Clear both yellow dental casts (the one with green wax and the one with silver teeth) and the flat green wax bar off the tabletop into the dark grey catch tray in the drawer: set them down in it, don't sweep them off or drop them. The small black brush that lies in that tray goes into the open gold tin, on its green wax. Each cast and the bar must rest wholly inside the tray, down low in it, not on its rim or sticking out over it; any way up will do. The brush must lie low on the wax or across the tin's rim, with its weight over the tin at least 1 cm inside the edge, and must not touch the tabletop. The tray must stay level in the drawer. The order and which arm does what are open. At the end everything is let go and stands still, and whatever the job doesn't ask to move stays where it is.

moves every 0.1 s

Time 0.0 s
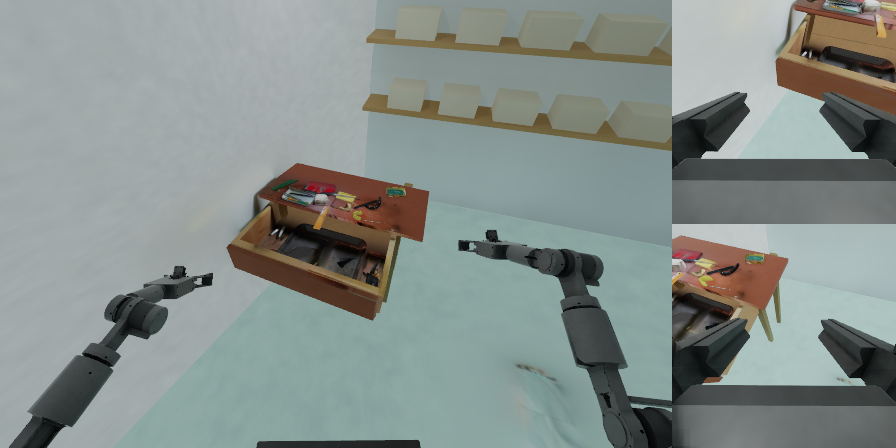C544 R614682416499567574600501500076e618639277 L383702400501568573600500499076e378641259 E500545

L507502500499500499500e502500502 B500500502
R502499500 L528510494496500496500e507501505
R503499500 L552514491492500494500e514501511
R502500499 L572516487489501493500e520501518
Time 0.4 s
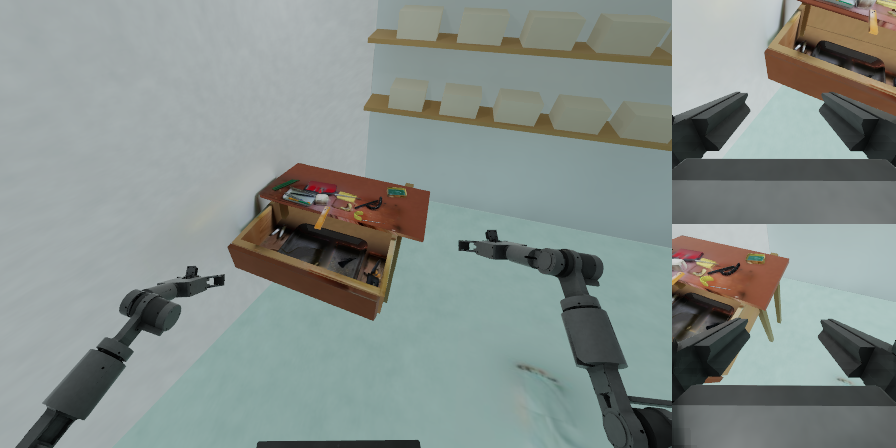C544 R614682416499567574600501500076e618639277 L393704399504572570600495500075e380641261 E500545

L587515482487501492500e525500522
L594511475485500493500e530498526
L592505470485498496500e533496528
L587498467486497499500e535494528
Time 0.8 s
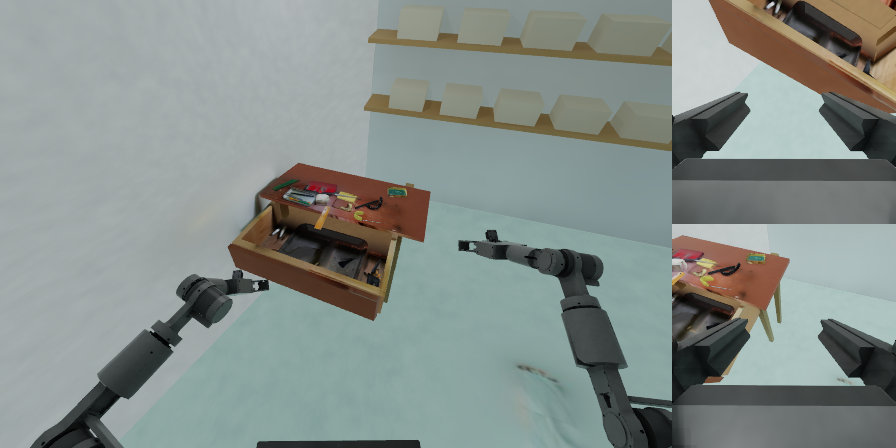C544 R614682416499567574600501500076e618639277 L430708390510584554599485505075e392640272 E500545

L578490465488497501500e537491527
L567483466491496504500e537489526
L552479469494495506500e535488523
L540476473497494508500e533487521
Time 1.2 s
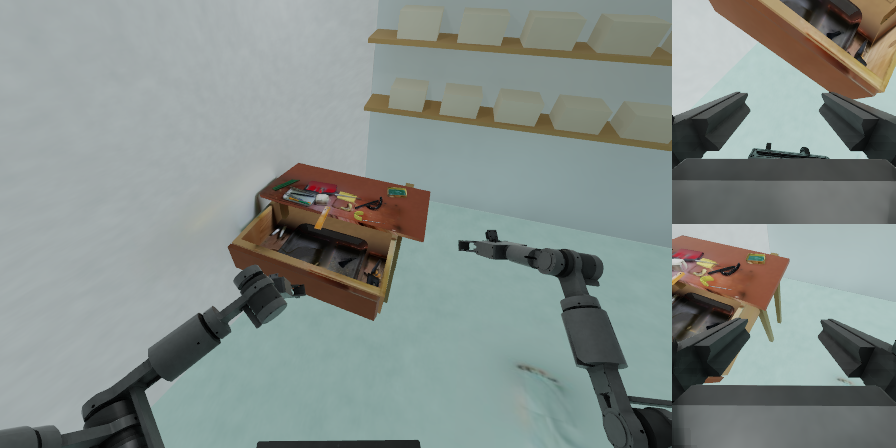C544 R614682416499567574600501500076e618639277 L460700375500591542598492517075e408635284 E500545

L531475477499494508500e530487518
L521477482501495507500e524489513
L514482487502496505500e518491508
L508490491501498503500e511495504
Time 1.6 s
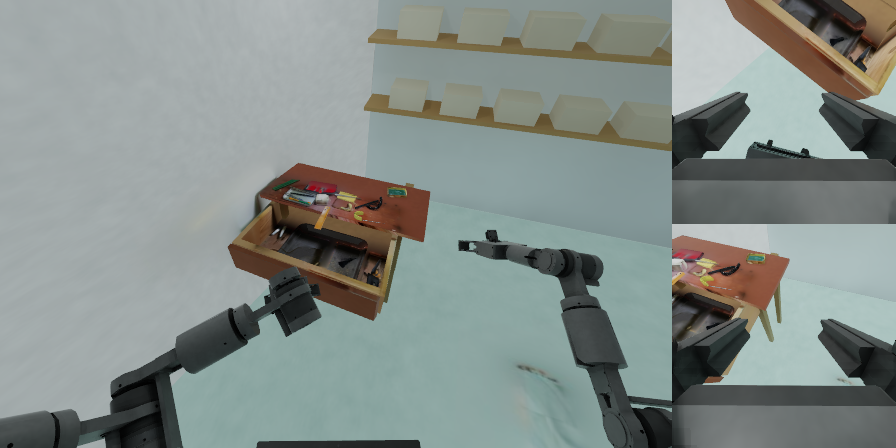C544 R614682416499567574600501500076e618639277 L467690369489590543597500525075e417631290 E500545

L504498495e505498501
L502502496
L502503496
L502503496
L502503496
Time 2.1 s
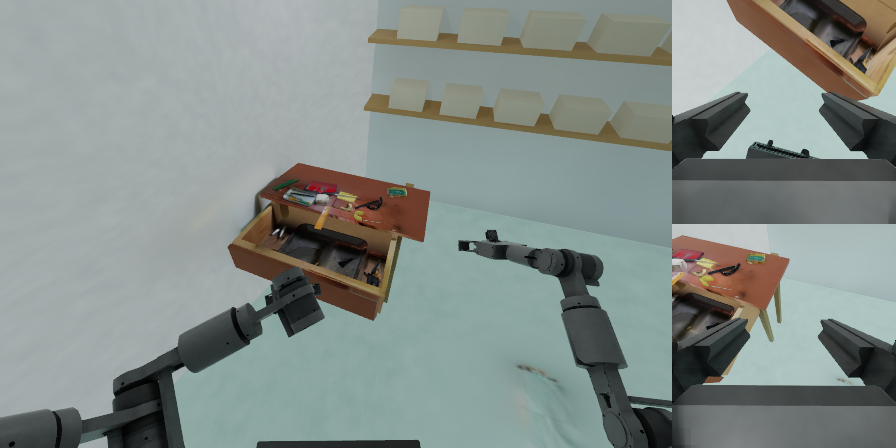C544 R614682416499567574600501500076e618639277 L468690369488590543597500526075e418631290 E500545

L502503496
L501502498
hold
B505501500
B510503499
B515504499
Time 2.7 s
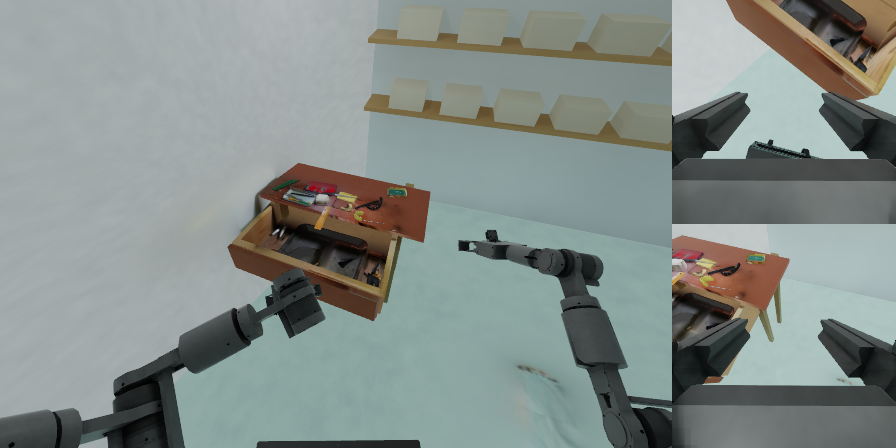C544 R614682417499567574600501500076e618639277 L468690369488590543597500526075e418631291 E500545

B518505499
B519506499
B519506499
B519506499
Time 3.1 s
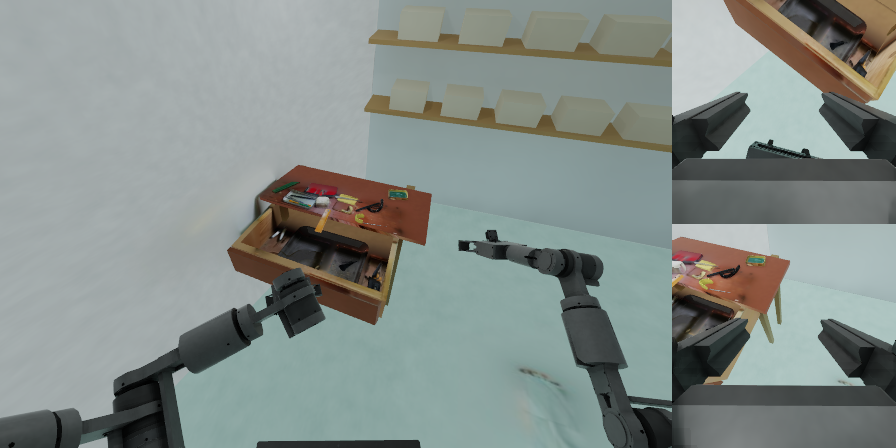C545 R617685412500567574600501499076e619642272 L470694366489590543597500524075e419634288 E500545

B519506499
B520506499
B520506499
B520506499
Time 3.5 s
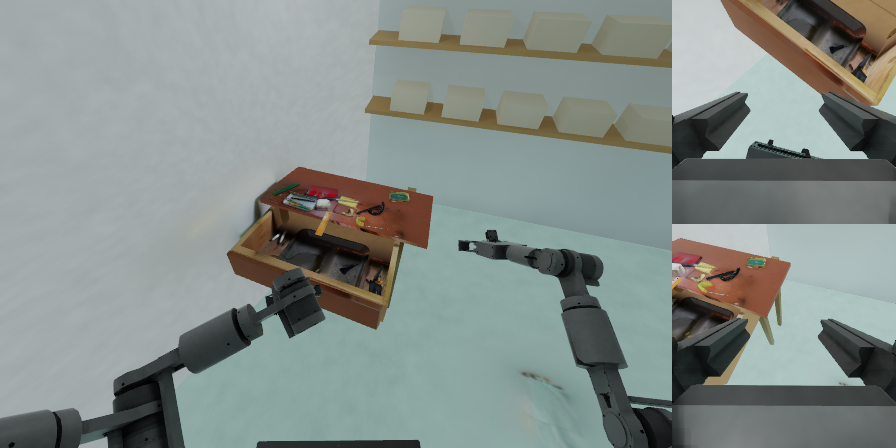C545 R611683411499567574600501500076e615641272 L465692363488590543597500526075e415632285 E500545

B519506499
B519506499
B519506499
B519506499
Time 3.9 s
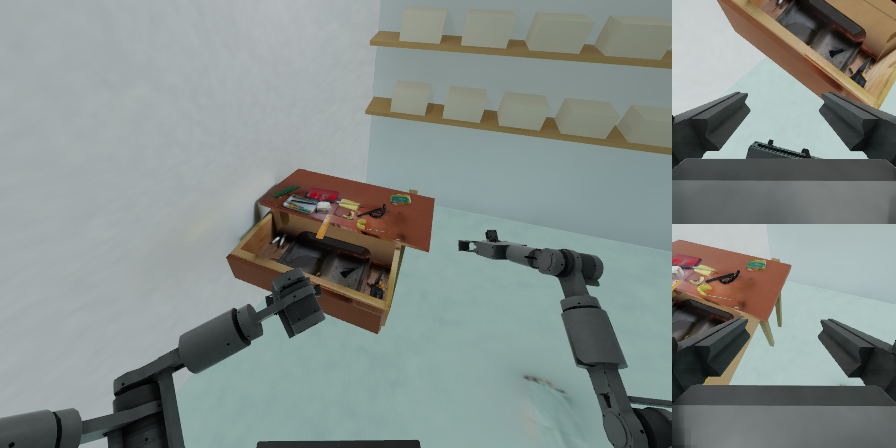C545 R611684414499567574600501500076e615642275 L464693366488590543597500526075e414633288 E500545

B520506499
B520506499
B520506499
B519506499
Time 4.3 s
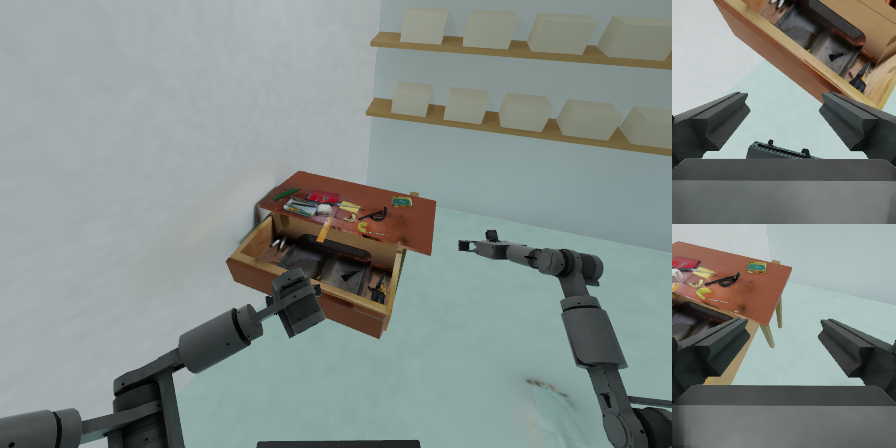C545 R613683412499567574600501500076e618640272 L467691363488590543597500526075e417632284 E500545

B519506499
B519506499
B519506499
B519506499
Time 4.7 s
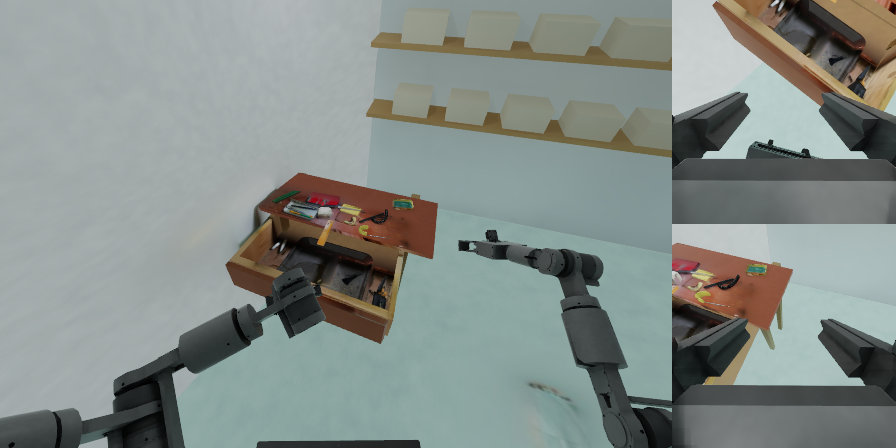C544 R614688416499567574600501500076e619645277 L468696368488590543597500526075e419637289 E500545

B519506499
B520506499
B520506499
B520506499
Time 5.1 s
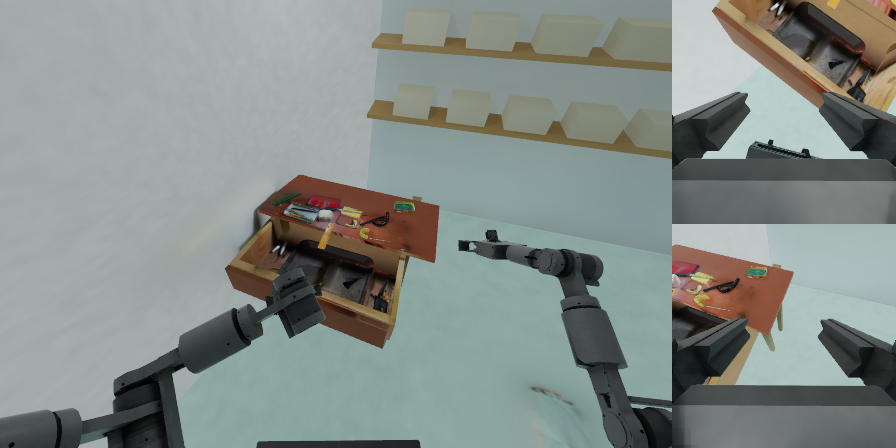C545 R613684414500567574600501499076e616641274 L466693367489590543597500525075e415633289 E500545

B520506499
B519506499
B519506499
B519506499
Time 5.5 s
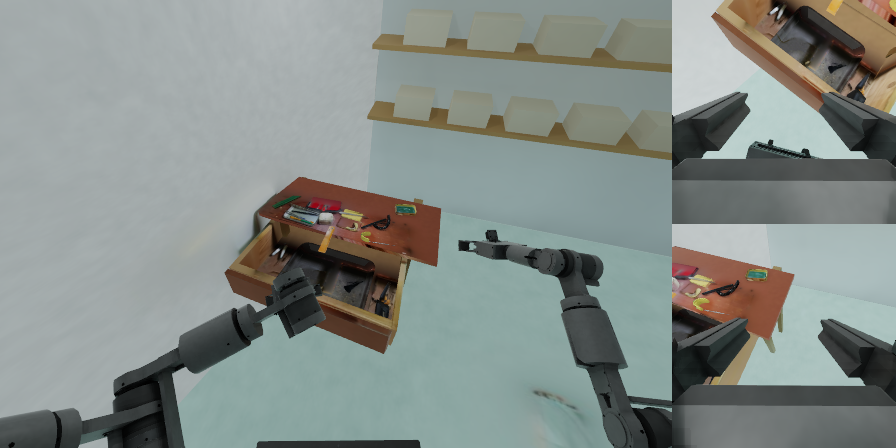C544 R614684422498567574600501501076e620641283 L469692372488590543596500527075e420633293 E500545

B519506499
B519506499
B519506499
B519506499
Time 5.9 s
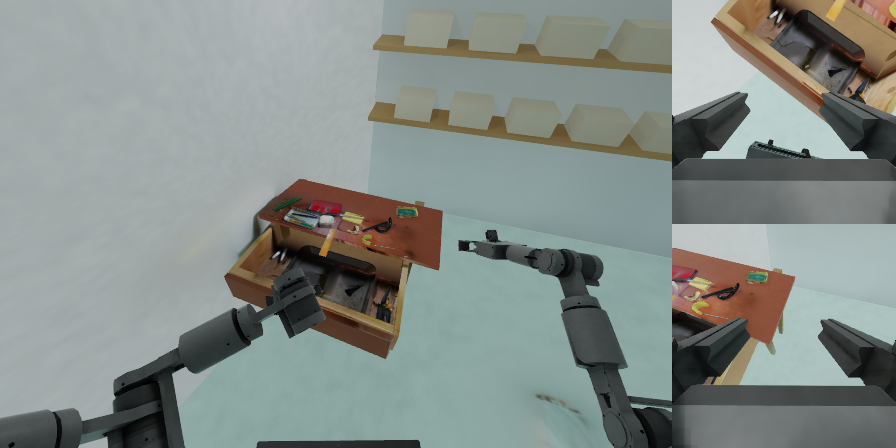C545 R612688412499567574600501500076e616645272 L466696364488590543597500525075e416637286 E500545

B520506499
B520506499
B520506499
B520506499
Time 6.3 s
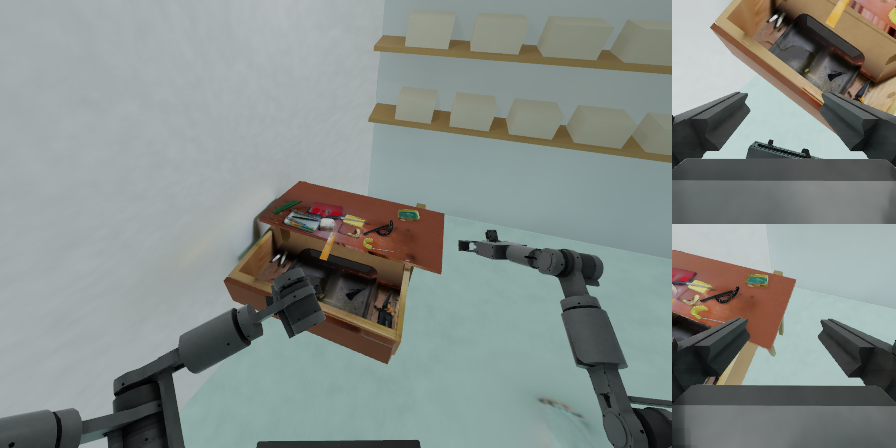C545 R614684413499567574600501500076e618641273 L468692365488590543597500526075e418633286 E500545

B519506499
B519506499
B519506499
B519506499
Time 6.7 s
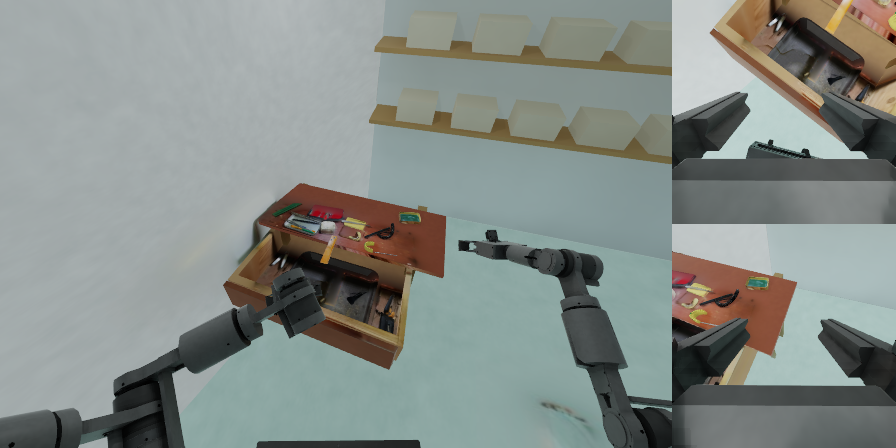C545 R614683416498567574600501501076e619640276 L468691366488590543596500527075e419632287 E500545

B519506499
B519506499
B520506499
B520505499
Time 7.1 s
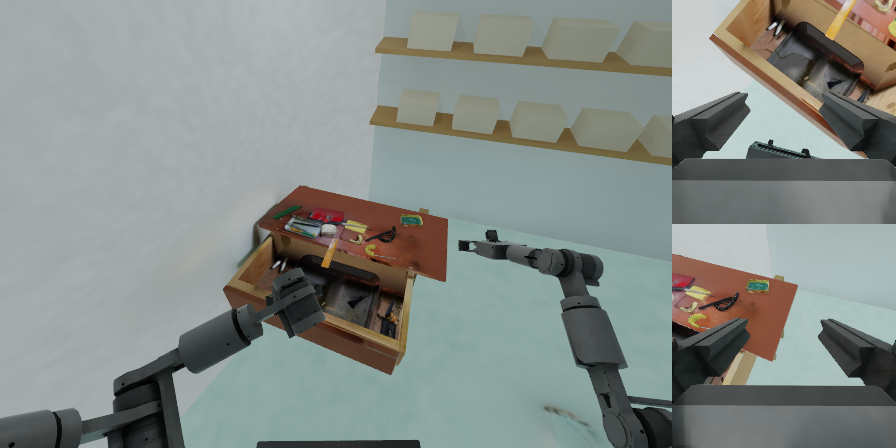C544 R616681417499567574600501500076e621638278 L470689369488590543597500526075e420630290 E500545

B520505499
B519506499
B519506499
B519506499
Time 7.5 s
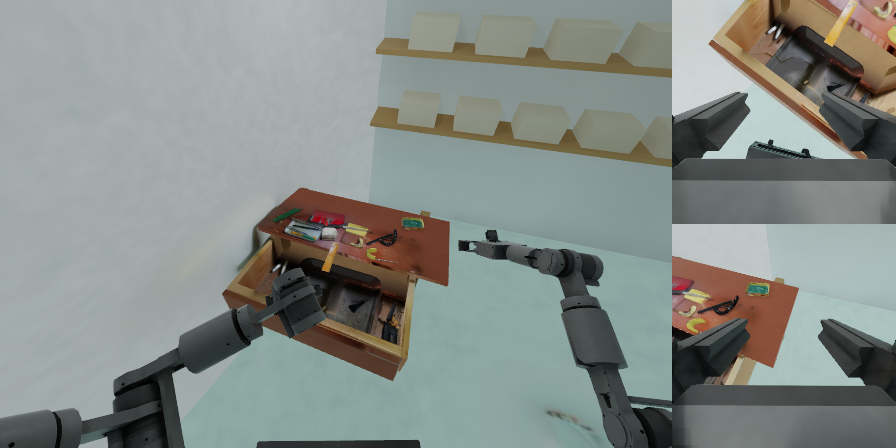C544 R611681418498567574600501501076e618638278 L466690368488590543596500527075e417630288 E500545

B519506499
B520506499
B520506499
B520506499
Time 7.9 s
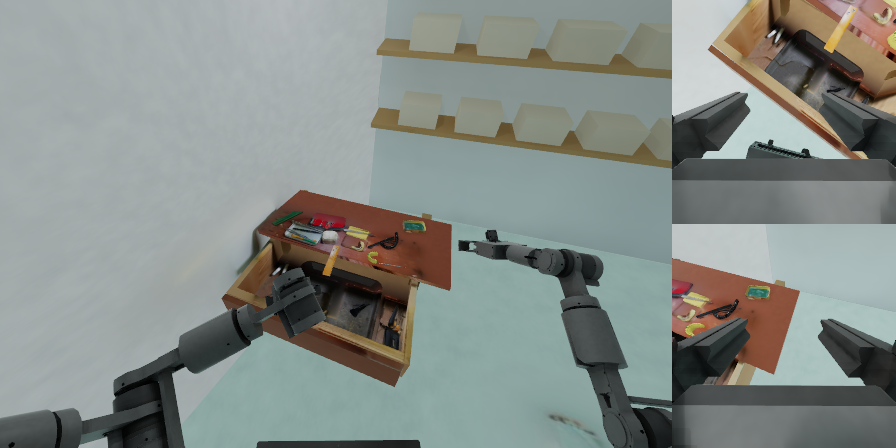C544 R614682413499567574600501500076e618639274 L468691365488590543597500526075e418631286 E500545

B519506499
B519506499
B519506499
B519506499
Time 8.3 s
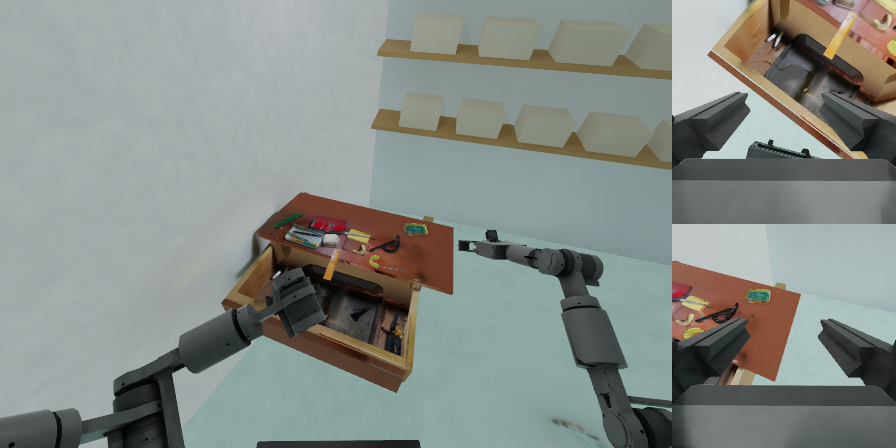C544 R615684420499567574600501500076e619641281 L468693372488590543597500526075e418633293 E500545

B519506499
B520506499
B520506499
B520506499
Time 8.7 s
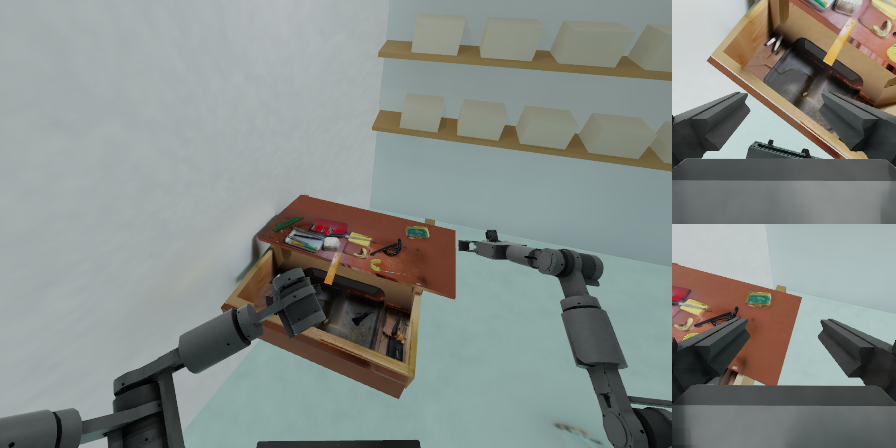C545 R613680411499567574600501501076e618637272 L467688363488590543596500526075e418629284 E500545

B520506499
B519506499
B519506499
B519506499
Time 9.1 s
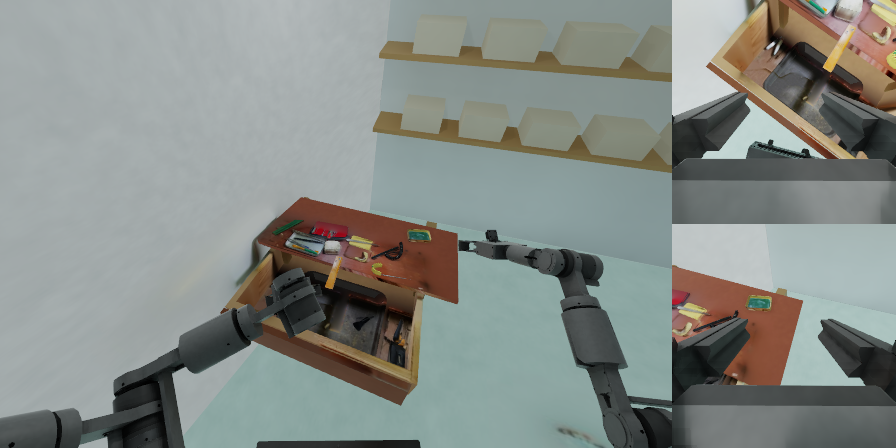C545 R616684416499567574600501500076e620641276 L469693368488590543597500526075e419633289 E500545

B519506498
B519506499
B519506499
B519506499
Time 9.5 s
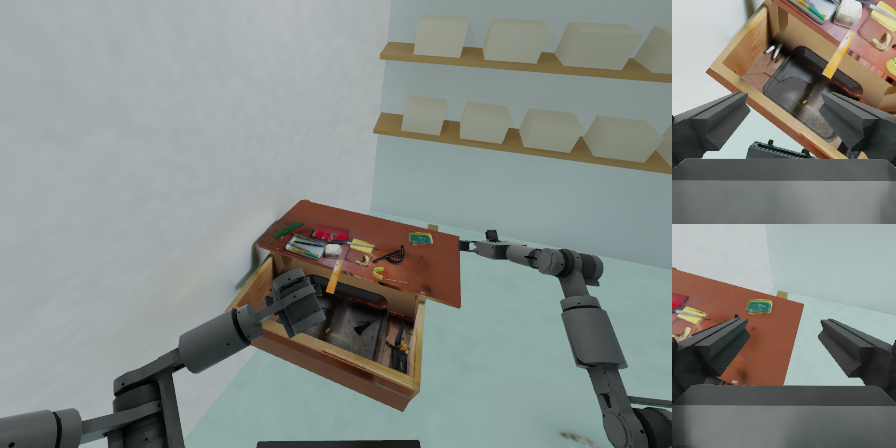C544 R611684409499567574600501500076e616641270 L465692361488590543597500526075e415633282 E500545

B519506499
B520506499
B520506499
B520506499
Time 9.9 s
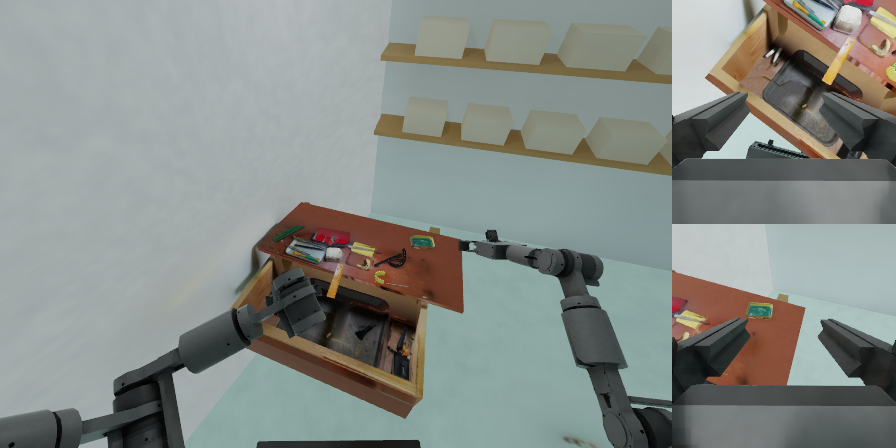C544 R614683413499567574600501500076e618640273 L468691366488590543597500525075e417632287 E500545

B519506499
B519506499
B519506499
B519506499
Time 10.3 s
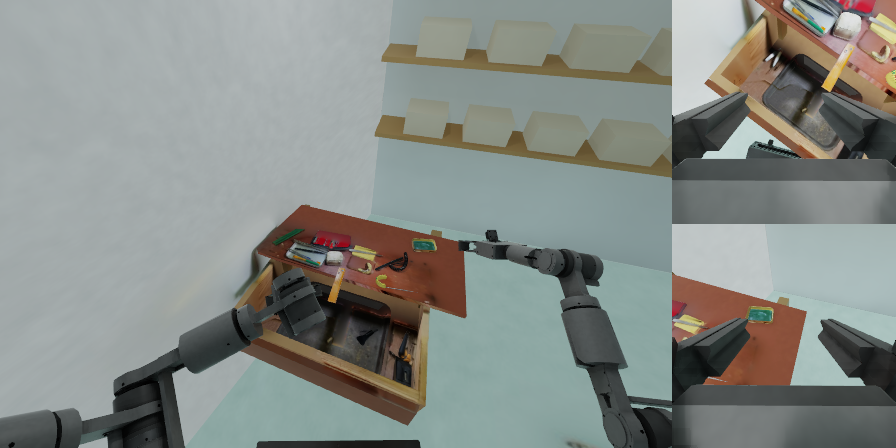C545 R614686412500567574600501499076e617643273 L468694365488590543597500525075e417635287 E500545

B520506499
B520506499
B520506499
B519506499
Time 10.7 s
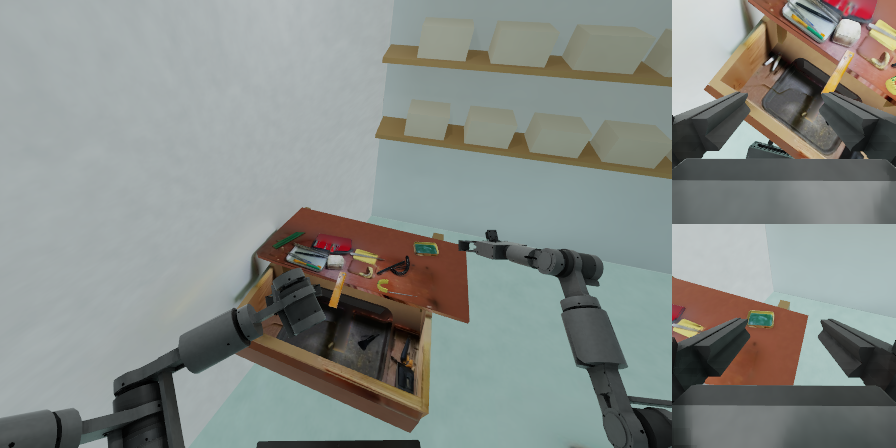C544 R611682417499567574600501500076e616639277 L465690369488590543597500526075e415631290 E500545

B519506499
B519506499
B519506499
B519506499
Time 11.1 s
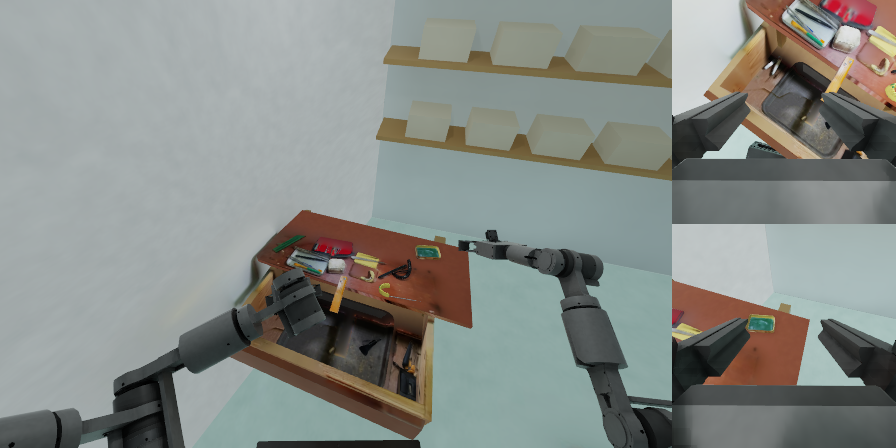C544 R616681415499567574600501500076e619638276 L469689368488590543597500525075e419630290 E500545

B519506499
B519506499
B520506499
B520506499
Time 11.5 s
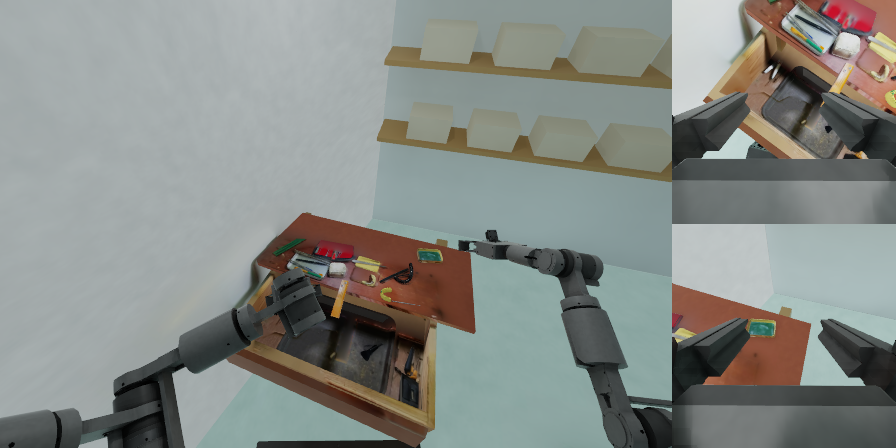C544 R612684414499567574600501499076e615641275 L465692367488590543597500525075e415632289 E500545

B520506499
B520506499
B519506499
B519506499
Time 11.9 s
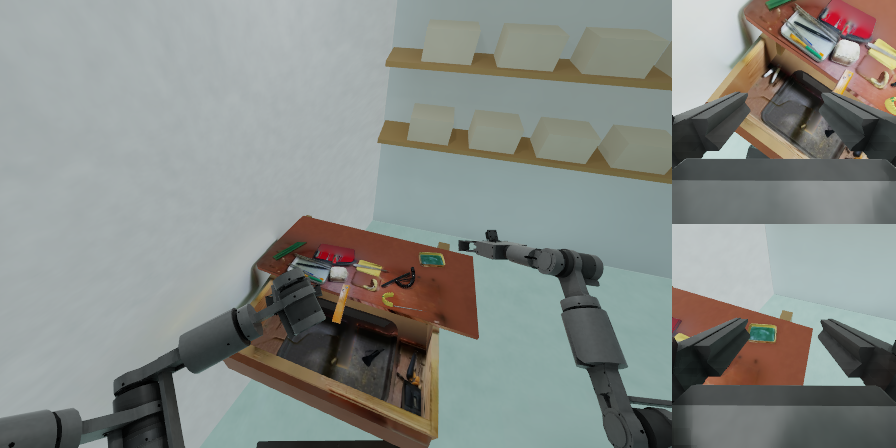C545 R616681416499567574600501500076e620638276 L469690368488590543597500526075e420630289 E500545

B519506498
B519506498
B519506499
B519506499
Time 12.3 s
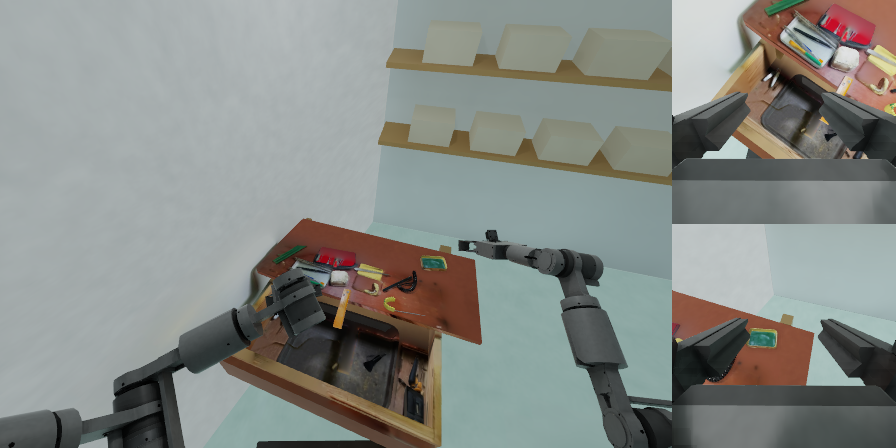C544 R617683414500567574600501499076e620640275 L470692368488590543597500525075e419632289 E500545

B519506499
B519506499
B520506499
B520506499
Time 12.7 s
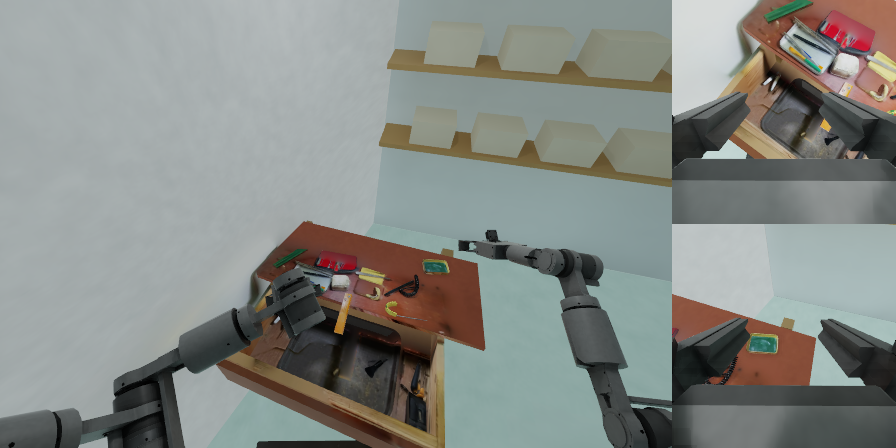C545 R610688415500567574600501499076e614645276 L464697369488590543597500525075e413637290 E500545

B520506499
B519506499
B519506499
B519506499
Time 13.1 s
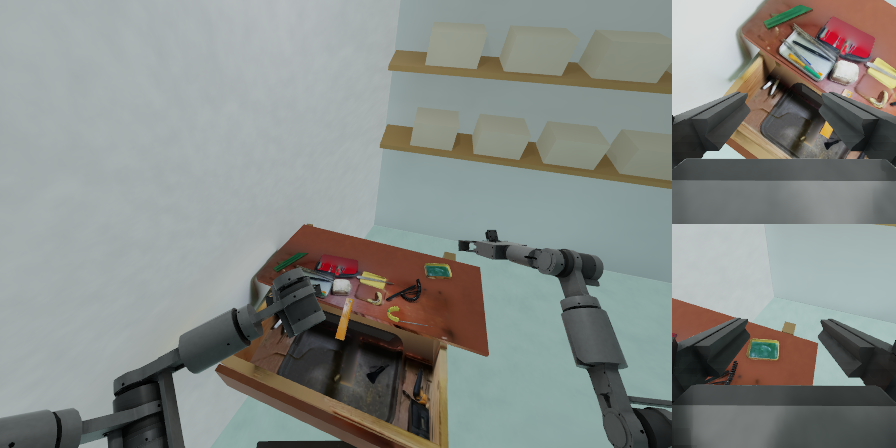C544 R617683416499567574600501500076e621640277 L470692368488590543597500526075e420632290 E500545

B519506499
B519506499
B519506499
B520506499
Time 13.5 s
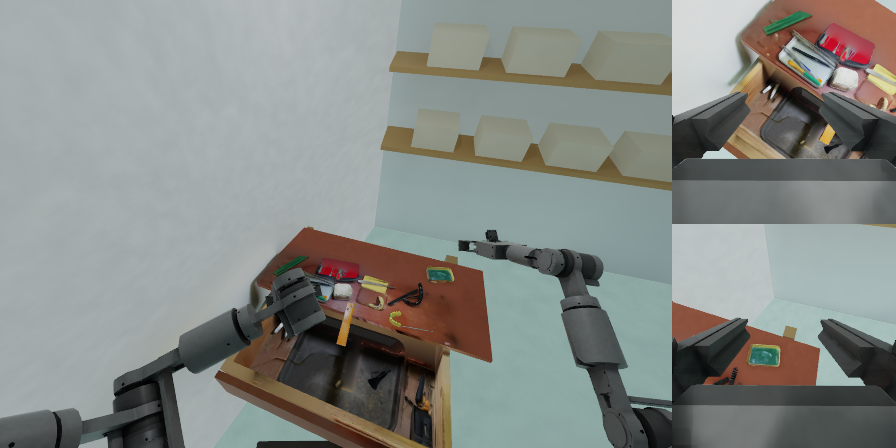C545 R613683413499567574600501500076e617641273 L467692365488590543597500526075e417632286 E500545

B520506499
B520506499
B519506499
B519506499
